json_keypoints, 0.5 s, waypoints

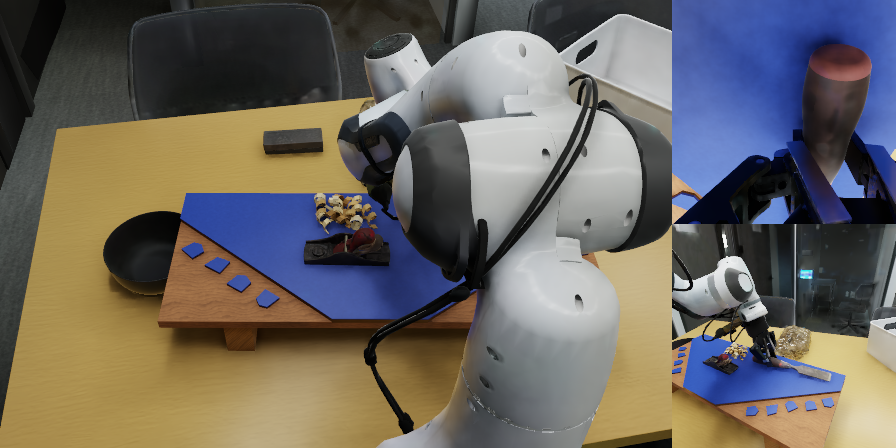R 548 -106 120, -1 -35 -94, 100 1 -2, 34. Camera -253 185 920, 70 -9 -71, -13 -99 0
{"arm": {"points": [549.0, -64.7, 232.9, 520.6, -106.4, 120.8, 574.8, -105.9, 119.9]}}

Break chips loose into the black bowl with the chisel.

{"arm": {"points": [500.9, -18.7, 349.1, 505.9, -43.8, 231.4, 522.0, -31.9, 231.3]}}
